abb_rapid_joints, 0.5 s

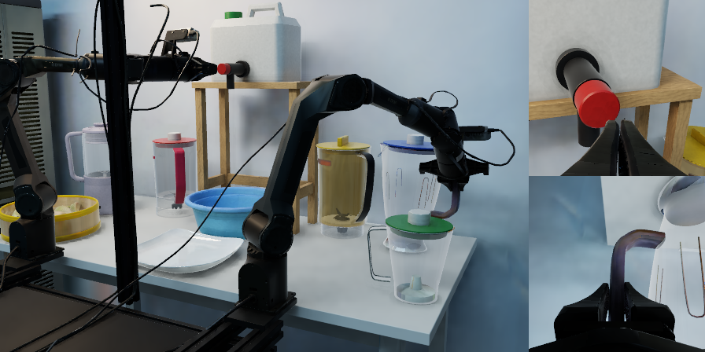R joints -41 113 -85 50 36 -75, 463 -546 169, 75 -3 -66, -1 100 -5, 16. L joints -61 76 -69 -85 -41 84, 311 17 436, 94 -34 0, -34 -94 0, 0. Camera -817 -725 421, 87 46 -18, 47 -88 -1
T_ROB_R: MoveAbsJ [-40.6,112.6,-84.8,49.9,35.7,-74.8], vmax, fine, tool0;
T_ROB_R: g_MoveTo 15.9;
T_ROB_L: MoveAbsJ [-61.3,75.6,-69.3,-85.5,-40.8,83.5], vmax, fine, tool0;
T_ROB_L: g_MoveTo 0.0;

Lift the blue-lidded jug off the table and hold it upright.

T_ROB_R: MoveAbsJ [-40.8,110.3,-88.6,46.5,38.8,-69.5], vmax, fine, tool0;
T_ROB_R: g_MoveTo 0.0;
